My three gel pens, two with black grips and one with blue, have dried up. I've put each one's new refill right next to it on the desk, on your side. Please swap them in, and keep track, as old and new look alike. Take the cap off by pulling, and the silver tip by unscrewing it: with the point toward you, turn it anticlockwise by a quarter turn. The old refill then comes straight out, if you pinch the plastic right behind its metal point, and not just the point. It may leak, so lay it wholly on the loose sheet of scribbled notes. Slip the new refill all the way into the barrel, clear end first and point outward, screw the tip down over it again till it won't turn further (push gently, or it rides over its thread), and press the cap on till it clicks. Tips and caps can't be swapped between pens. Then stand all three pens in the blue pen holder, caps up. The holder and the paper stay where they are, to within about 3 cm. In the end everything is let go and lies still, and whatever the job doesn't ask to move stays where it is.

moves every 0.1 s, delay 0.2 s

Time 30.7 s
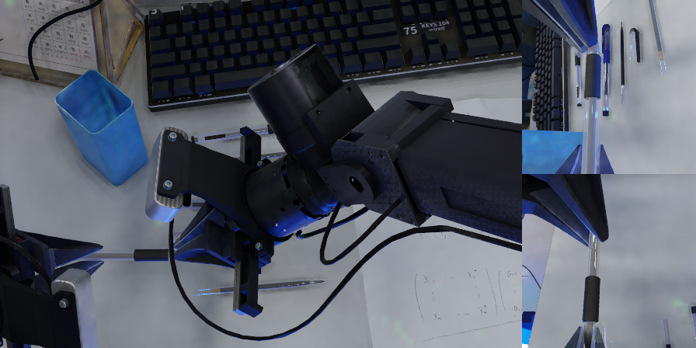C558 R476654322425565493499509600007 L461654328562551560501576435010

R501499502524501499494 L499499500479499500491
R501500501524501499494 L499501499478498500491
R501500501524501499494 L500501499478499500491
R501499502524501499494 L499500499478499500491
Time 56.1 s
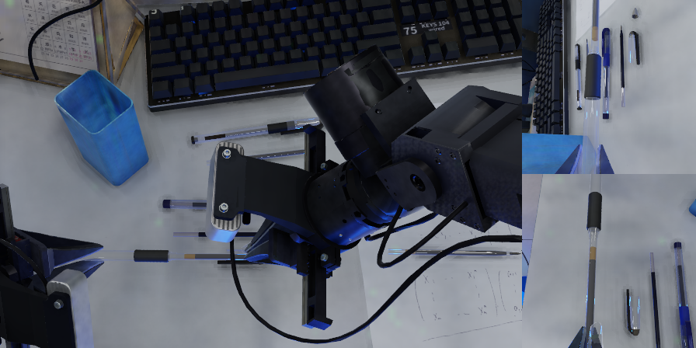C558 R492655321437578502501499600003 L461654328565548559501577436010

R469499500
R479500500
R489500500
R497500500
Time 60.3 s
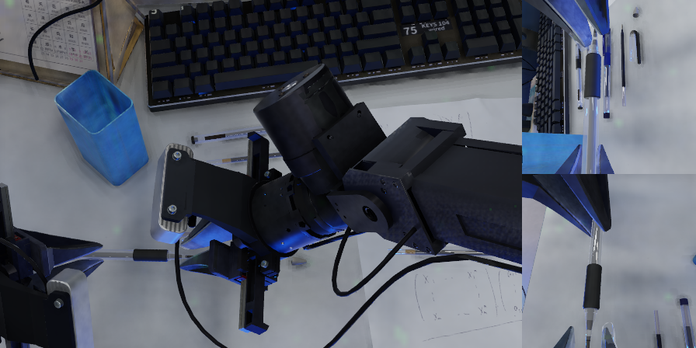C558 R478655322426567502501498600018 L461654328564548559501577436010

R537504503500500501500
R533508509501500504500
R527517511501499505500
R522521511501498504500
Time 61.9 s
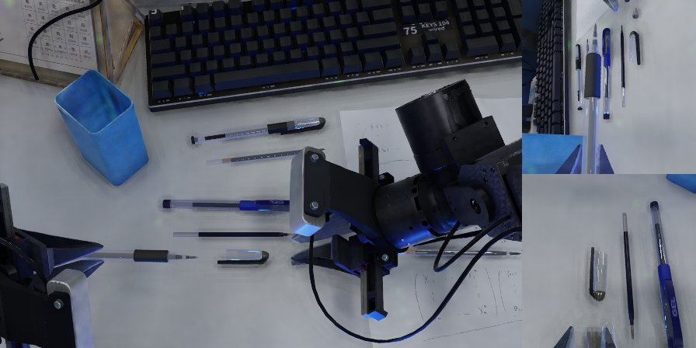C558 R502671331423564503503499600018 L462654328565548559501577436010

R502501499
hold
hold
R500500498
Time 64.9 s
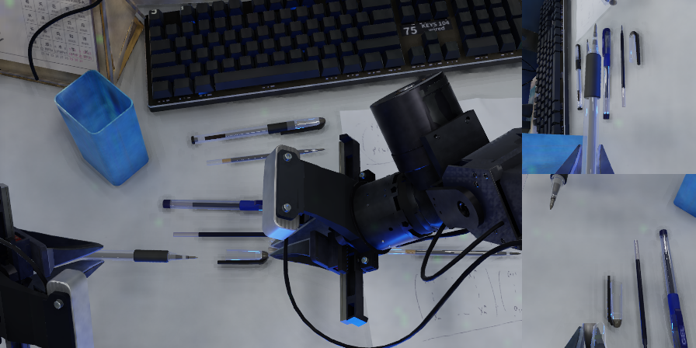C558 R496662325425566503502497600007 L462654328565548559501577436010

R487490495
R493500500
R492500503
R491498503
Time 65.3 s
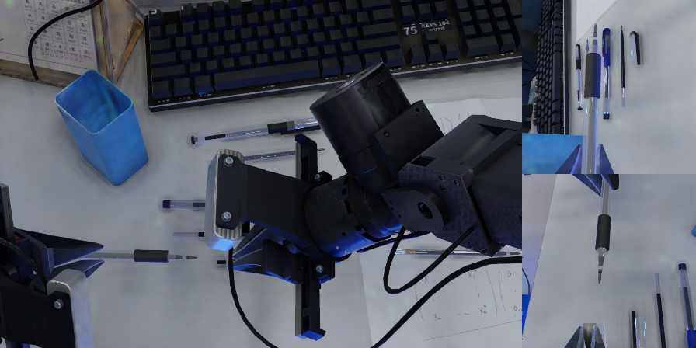C558 R489655320429570502500498600007 L462654328565548559501577436010

R490498501
R491498501
R494498502
R496497502
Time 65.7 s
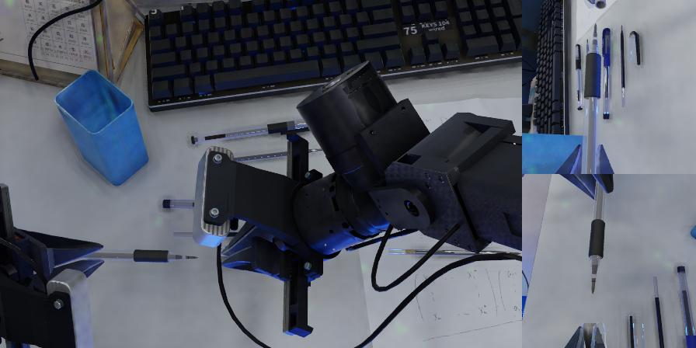C558 R487655321429571502501499600007 L462654328565548559501577436010

R497496502
R497497502
R497497502
R497497502
R498497502
R499498501
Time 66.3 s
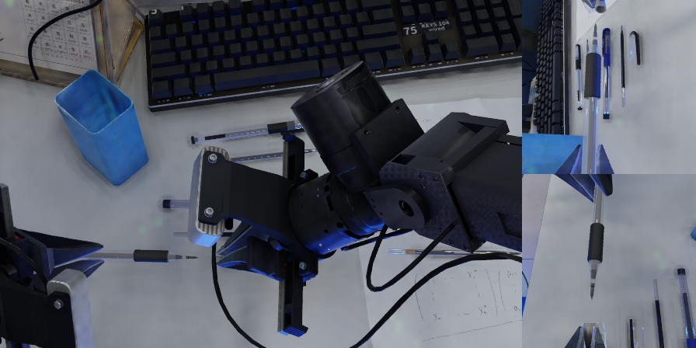C558 R486655321429570502502498600007 L462654328565548559501577436010

R499499500
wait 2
R498499499
R496498499
R494499498
R493500499
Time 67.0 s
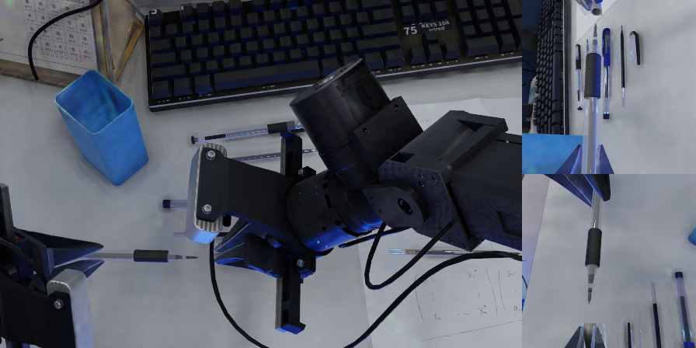C558 R485654321428570502501498600007 L462654328565548559501577436010

R495501500
R496500501
R497500501
R498501501
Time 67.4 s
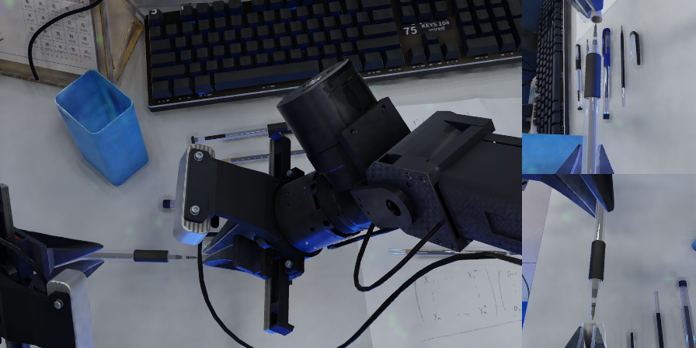C558 R483654321428569501501499600007 L462654328565548559501577436010

R498502501
R499501501
hold
hold
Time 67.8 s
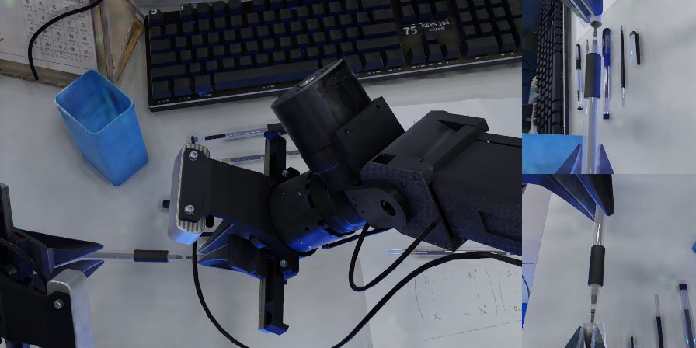C558 R482654321428569501501499600007 L462654328565548559501577436010

hold
hold
hold
hold
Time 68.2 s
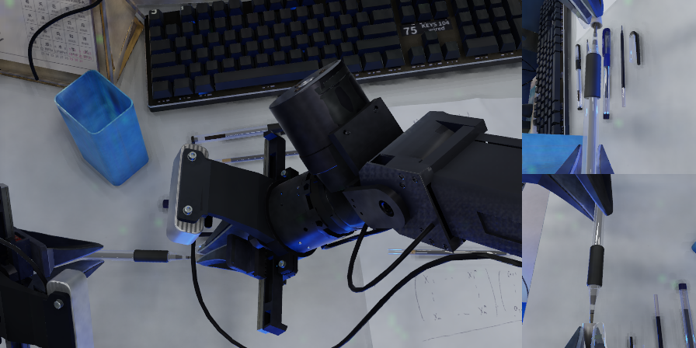C558 R482654321428570502501498600007 L462654328565548559501577436010

R499500500
R498500500
R498500500
R498501500
R498501501
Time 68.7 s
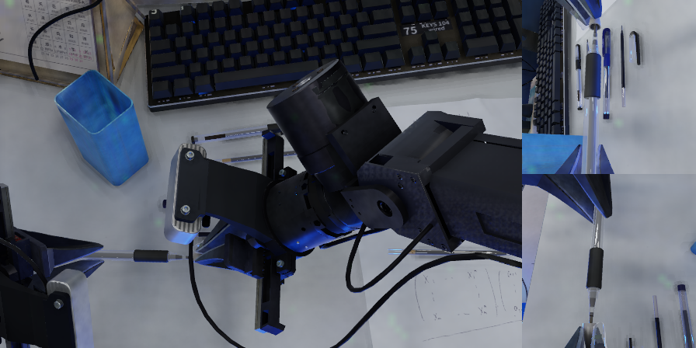C558 R481654321428570502501498600007 L462654328565548559501577436010

R498501501
R498502500
R499502499
R498502499
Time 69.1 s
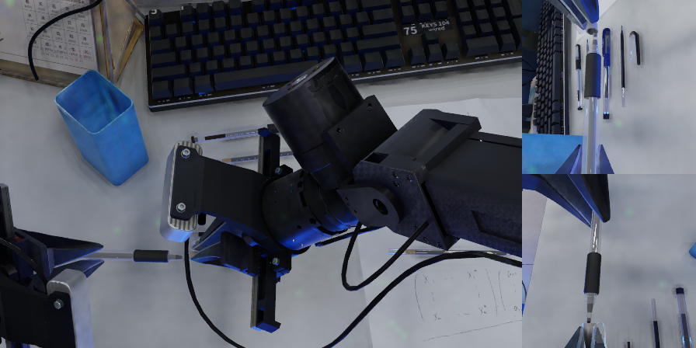C558 R481654321428570503501498600007 L462654328565548559501577436010

R498501500
R496501500
R495501501
R494501500
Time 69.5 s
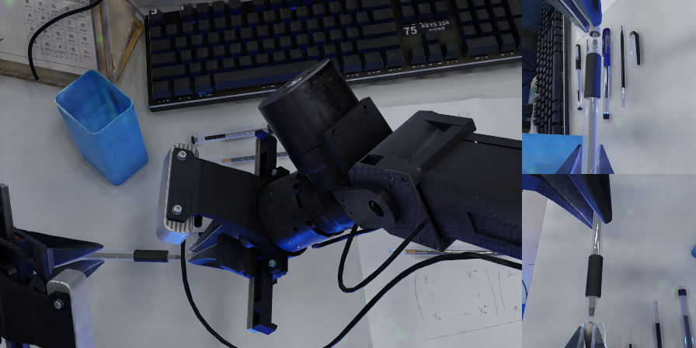C558 R480654321428570502501498600007 L462654328565548559501577436010

R494501500
R496501500
hold
hold
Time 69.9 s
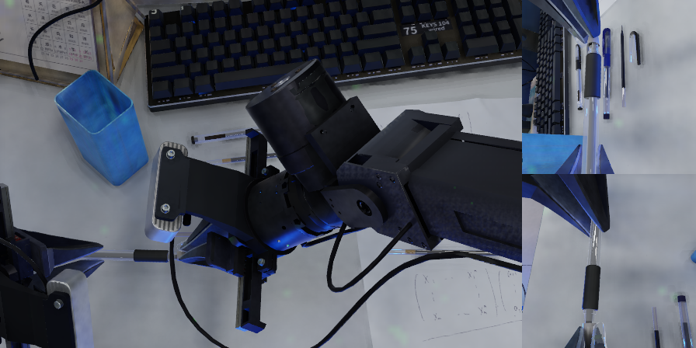C558 R478654322428570503502498600007 L462654328565548559501577436010

hold
R498501500507500499494 L500501500492500500491
R497501500515500499494 L500501500485500501491
R498501500520500499494 L500501499481500501491
R498499499522499500494 L501500498481501500491
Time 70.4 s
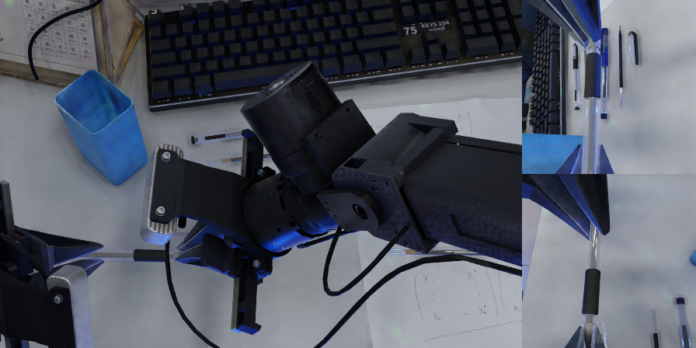C558 R477655322429570506502494600007 L461654328564552556500573432010

R499499499522499500494 L501500498480501500491
R499498499522499500494 L501499497480501500491
R499498499523499499494 L501498497480501500491
R499498500523499499494 L501499497480500500491
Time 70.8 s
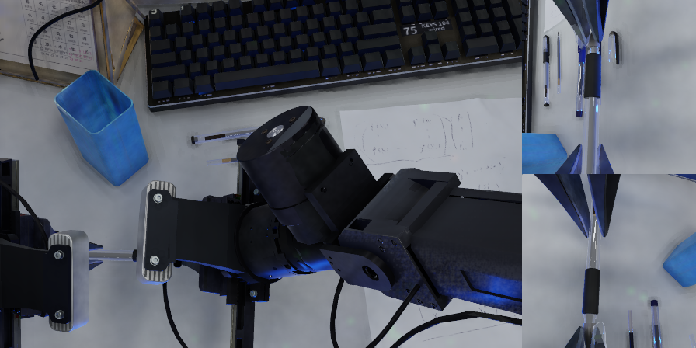C558 R477655322430567524502468595007 L461656329564565541499554416010

R500498500522499499494 L502499497480500500491
R500498500522499499494 L501499497480500500491
R500498500523499499494 L501499496480500500491
R499497500523498500494 L501499495479500500491
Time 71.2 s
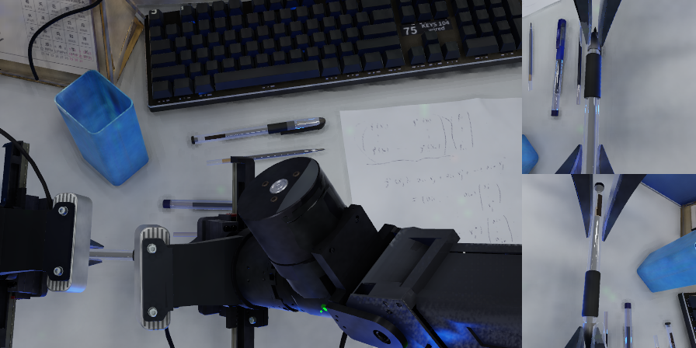C558 R477656322431559542501443582007 L461657328563574524498532405010

R498497500523498500494 L501499495479500500491
R497498500523499500494 L501499495479500500491
R497497499523499500494 L501499494479500500491
R497496499523499500494 L502498494478500500491
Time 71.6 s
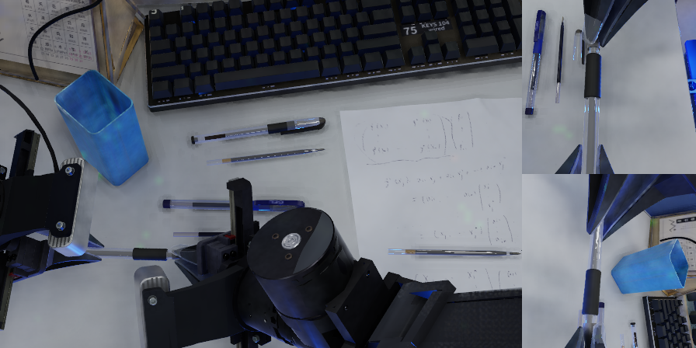C558 R477656322431547556498423563007 L461658328562578505498508400010

R498496499515498500494 L502497494486500499491
R498495499507498501494 L503497494493500499491
R498495499495499501494 L503496496505500498491
R498496498485499502494 L503497497514500498491
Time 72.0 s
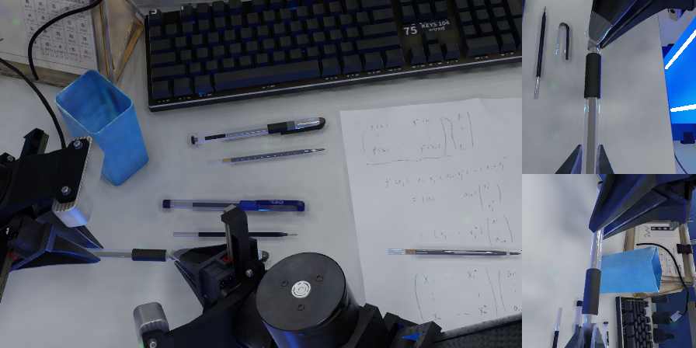C558 R476656322432535564496411545007 L461660328561578490498489401010

R498496499479499503494 L503495498520500498491
R499496499478500503494 L503495500521500497491
R499496499477500502494 L504496499521501497491
R500497499477501502494 L504496499521501497491
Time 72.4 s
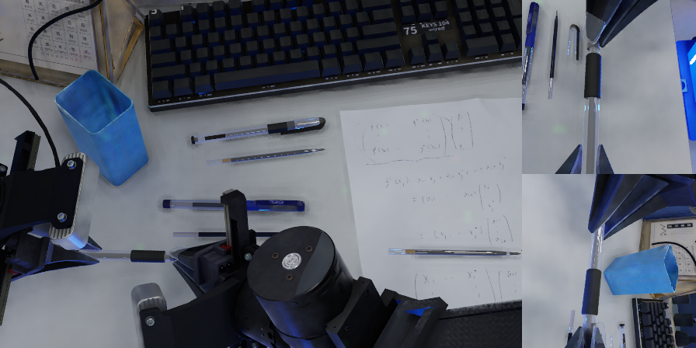C558 R476656322431546556497420561007 L460659328561579505499507400010

R500496499477501503494 L505496500522502497491
R500496499478501502494 L504496500522502497491
R500496499478501502494 L504495501522502497491
R500496500478501502494 L503495502523501497491
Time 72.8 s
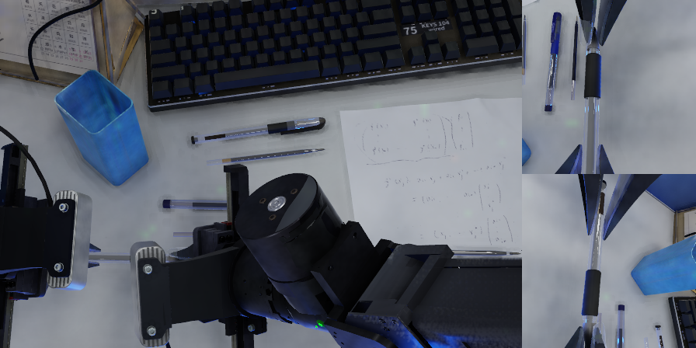C558 R476656322431559541498441581007 L460658328562574526499534406010

R500498500477500502494 L503496502523501497491
R499499499477500502494 L502497502523501498491
R499498499478501502494 L502496501523501498491
R499498499478501502494 L502495501523501499491
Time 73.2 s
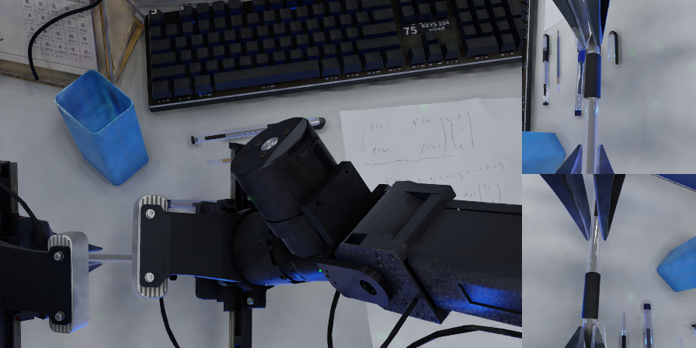C558 R476655322431568524500467594007 L461656328564562546500559419010

R499497499478500502494 L502495501516501499491
R500497499479500502494 L502495501510501499491
R500498498480500502494 L502496501507502499491
R500499497479500502494 L502498500506502499491
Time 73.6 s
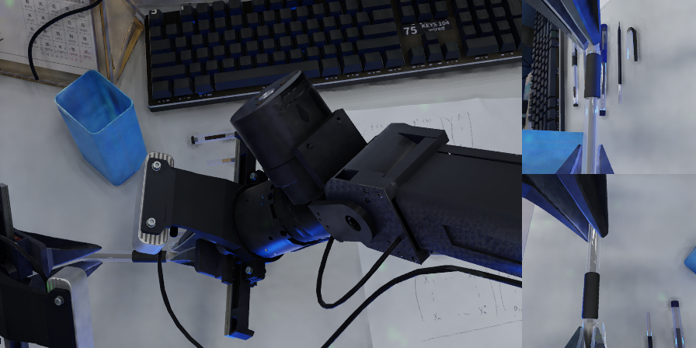C558 R476655322430571506502494600007 L461655328564550559501576435010

R500499496479500501494 L502498499505502499491
R500499496479499501494 L503498499505501499491
R500499496479499502494 L503497499505501499491
R500499496478499502494 L503497499505502499491
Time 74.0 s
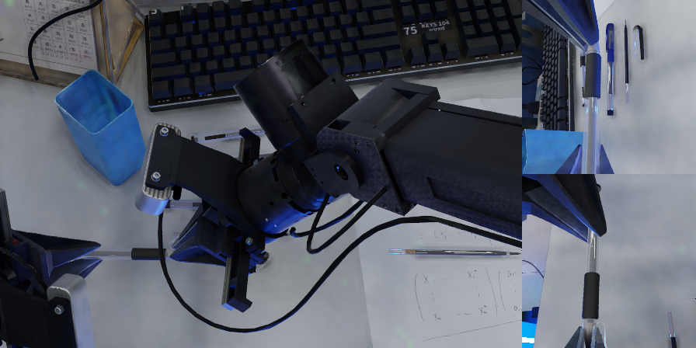C558 R476655322429569490503518598007 L461654329564545562501580440010

R500500500500500500494 L500500500500500500491
R500500500500500500494 L500500500
hold
hold
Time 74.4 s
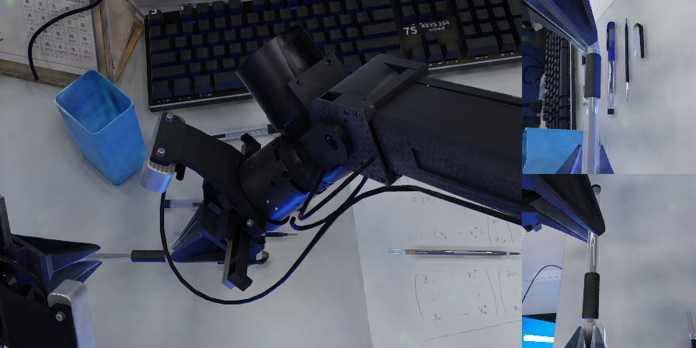C558 R476655322428567480503532595007 L461655328563545564502581441010

hold
hold
hold
hold
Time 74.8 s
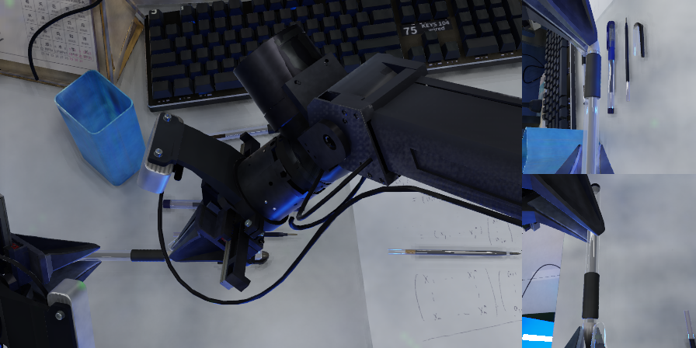C558 R476655323428567480503532595007 L460655329563545564502581442010

hold
R500500500492500500494 L500500500505500500491
R500500500483500500494 L500499500510500500491
R500500498486500501494 L501499500509500500492
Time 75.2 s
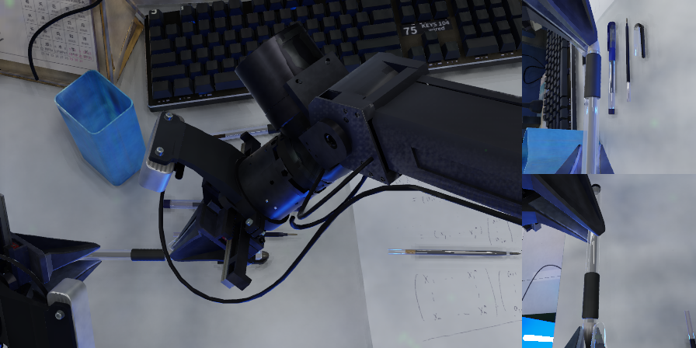C558 R476655323428566479503533594007 L460654329563544564502581442010

R500497496492500501494 L502496501506501500492
R500497497496500500494 L502496501503501500491
R500498498 L502497500
R500499498 L501498500
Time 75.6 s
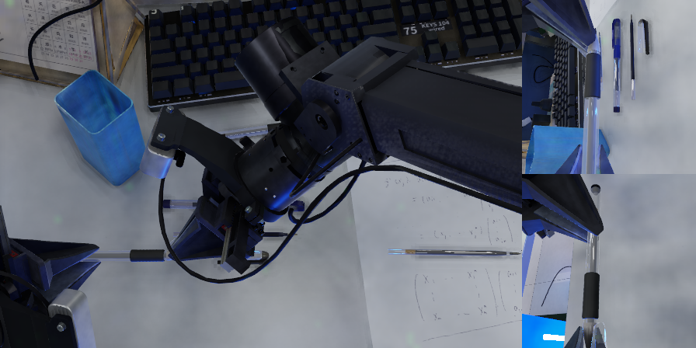C558 R475655323428563471502544590007 L460655328563540567503585447010

R500499498 L501498500
R500499498
R500499498
hold
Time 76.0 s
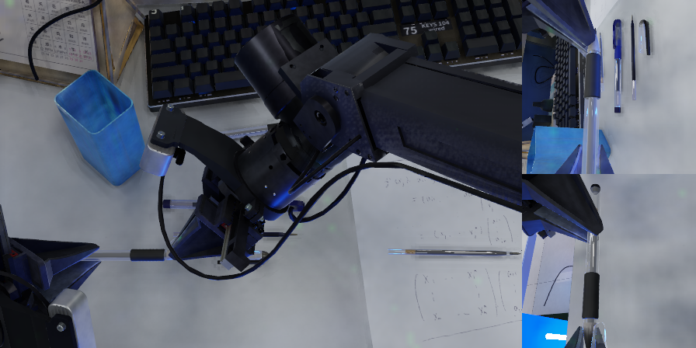C558 R476655323428563470502545589007 L460654328563540567502585448010

hold
hold
hold
R500500500500500500514
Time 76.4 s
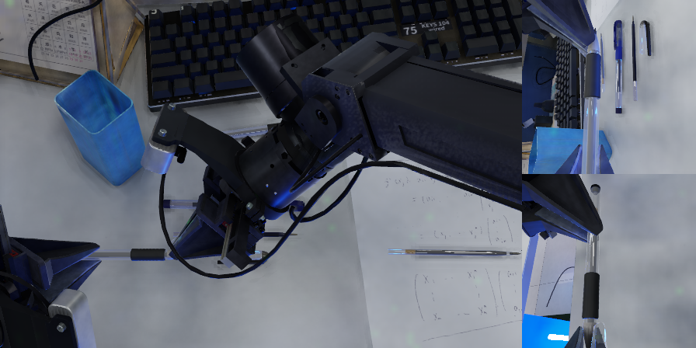C558 R476655323428563470503546589007 L460654328563539567502585448010

R500500500500500500512
R500501500501500500508
R500502501 L498502501
R500502501 L498502501
L498502501
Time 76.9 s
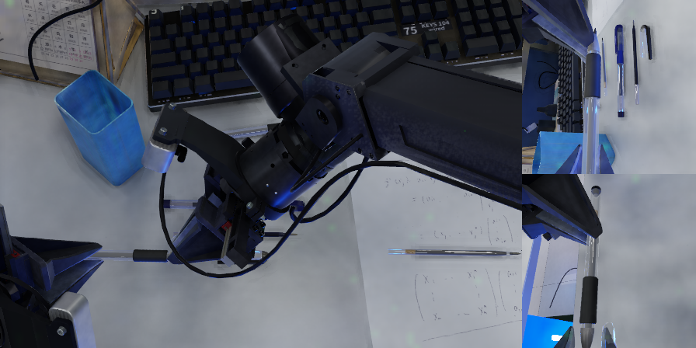C558 R476655322428562469502547588018 L461653328564538567501586450010

R515503504504500500500 L498502501
R529505506506500500500 L499502501
R531502507507500500500
R530505517514500501500 L500500500498500500492
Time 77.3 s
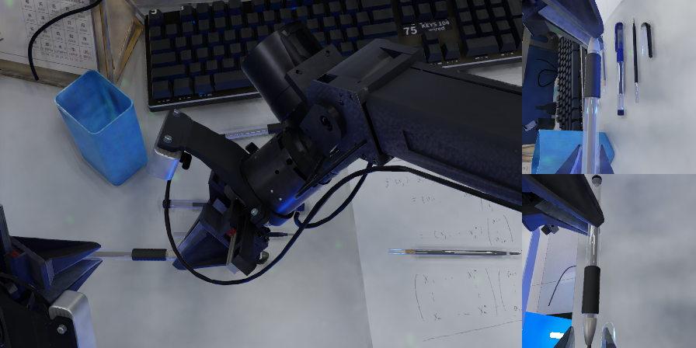C558 R478656322428563469502546589018 L461654328563539567502586449010

R528510522519500502500 L501499499496500500492
R518508516516499502500 L501499499496500500491
R513511514516499502506 L501500499494501500491
R509515511517499502506 L501500499494501501491
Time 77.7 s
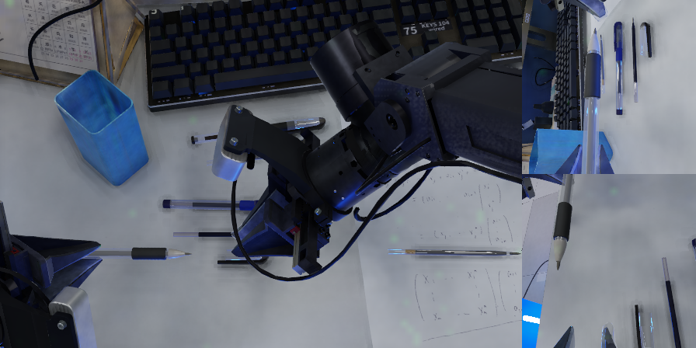C558 R490660327428566479503533594018 L461654328563540566502585447010

R509516511516500501500 L501500498495501501492
R504512509514500501500 L501501497496501501492
R501509507512500502500 L501501498497500500491
R500509505509500501500 L501500499498500500491
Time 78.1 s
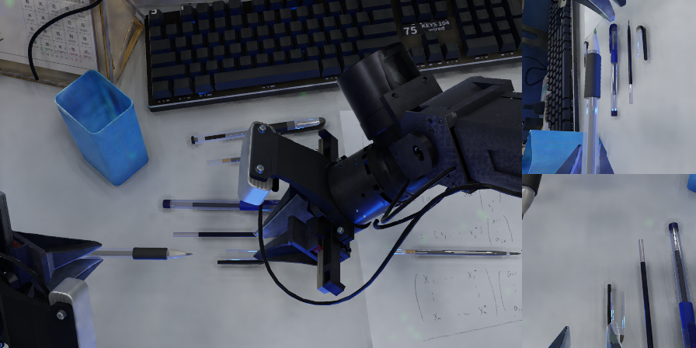C558 R494666330427568490502517599023 L461654328563545563501581442010

R499507503508500501500
R499506503507500501500 L501499500498501500491
R499506502506500501500
R499506503506500501500 L501500499498501500492
